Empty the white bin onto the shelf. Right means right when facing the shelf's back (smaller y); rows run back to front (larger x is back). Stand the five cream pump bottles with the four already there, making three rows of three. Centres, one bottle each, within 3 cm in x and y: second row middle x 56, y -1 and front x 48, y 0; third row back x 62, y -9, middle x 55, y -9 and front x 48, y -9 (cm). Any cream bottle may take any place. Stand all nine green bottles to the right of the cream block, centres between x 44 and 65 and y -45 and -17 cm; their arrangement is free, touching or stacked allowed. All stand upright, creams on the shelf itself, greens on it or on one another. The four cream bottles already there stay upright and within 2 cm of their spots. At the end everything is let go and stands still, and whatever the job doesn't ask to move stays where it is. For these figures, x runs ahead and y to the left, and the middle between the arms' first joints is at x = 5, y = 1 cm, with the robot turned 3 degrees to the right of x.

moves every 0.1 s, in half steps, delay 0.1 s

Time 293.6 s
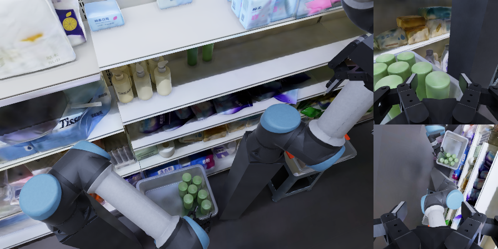C559 R567586309499599510443491582085 L521850330538531587591501459066

L516502498500460498500
L516500498500458498500
L516500498500458498500
L519500496498458498500
L521500497498460498500
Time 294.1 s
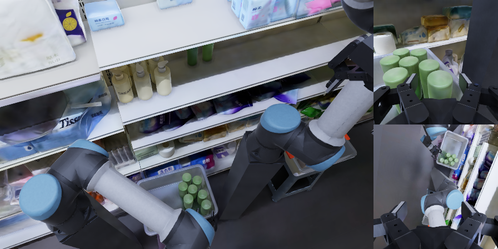C559 R567586309499599510443491582085 L524851330508530595600501491066

L521500497498458498500
L518502498500458500500
L516506500500458500500
L509514505500470500500
L505522511500480498500
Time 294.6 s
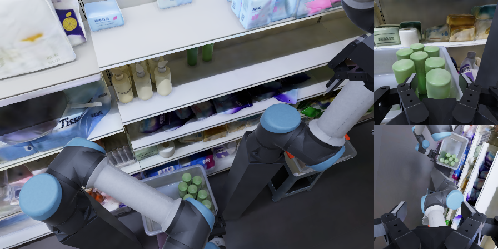C559 R567586309499599510443491582085 L528852329478531593597500523066

L498528516500492500500
L496528516
L494526517
L494524519
L495520522
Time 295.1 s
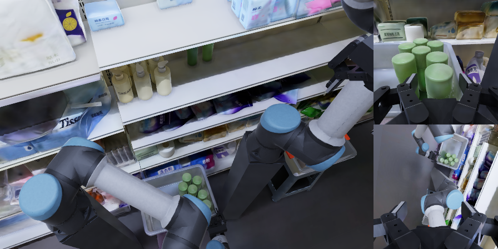C559 R567586309499599510443491582085 L527858332475531592597500526066

L495516522
L495512522
L495512524
L495508522
L493506521
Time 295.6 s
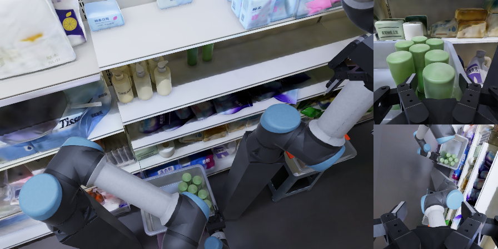C559 R567586309499599510443491582085 L526861337475531592597500526066

L494504517
L496504516
L497502510500500500460
L497502508500500500460
L498502504500500500460
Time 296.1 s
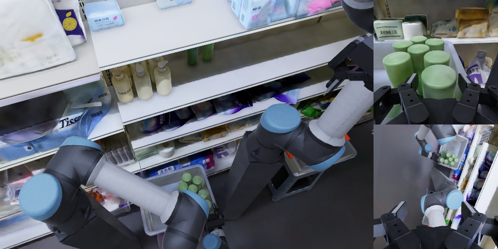C559 R567586309499599510443491582085 L525862339475531592597500526051

L500500502500500500460
L500500502500500500460
L500500502500500500460
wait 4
L500492500
L500484500
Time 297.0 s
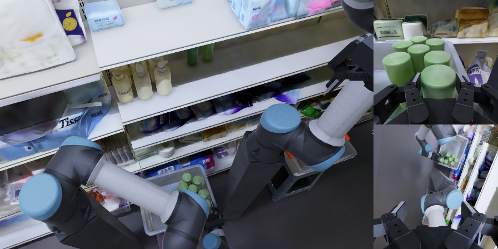C559 R567586309499599510443491582085 L525862340475531592597500526051

L502474500
L504468499
L506462499
L506462497
L508462497
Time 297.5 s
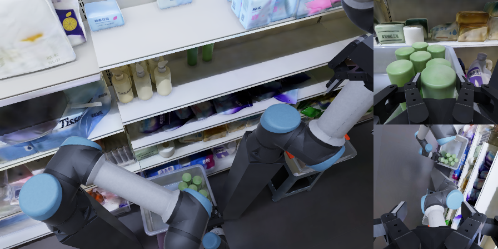C559 R567586309499599510443491582085 L524855340475531592597501526051

L506464497
L508464497500506498490
L506462497500512498490
L508462497500516500490
L509460495500514500490
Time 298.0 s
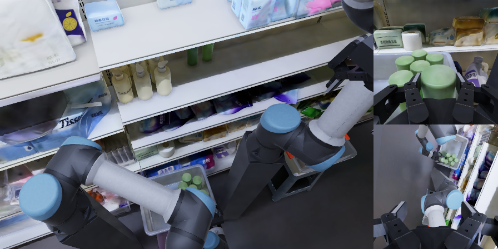C559 R567586309499599510443491582085 L524848340480531593598500521051

L509462495500514500490
L509464495498514498490
L509464495498514500490
L509464495500514500490
L509462493500514500490
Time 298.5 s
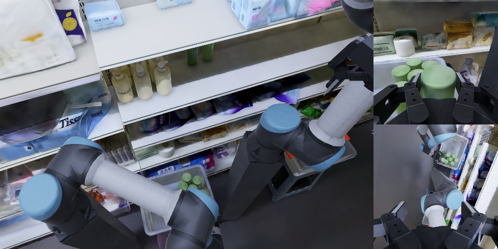C559 R567586309499599510443491582085 L524841340490531595599501510051

L509462495500514498490
L509460495500514498490
L507464495500514498490
L507464493500514500490
L507464495498514500490
